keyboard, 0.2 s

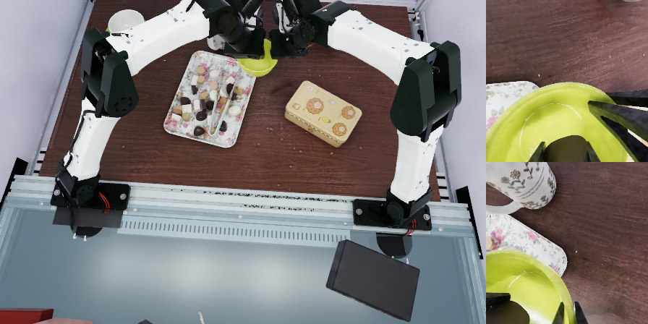R 96 662 568, -35 85 40, 93 26 27, 8. L 46 653 550, 43 86 26, 88 -35 -33, 32. Camera 780, 1 94 34, 100 -1 0

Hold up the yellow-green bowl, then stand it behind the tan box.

R> x6 L> x6
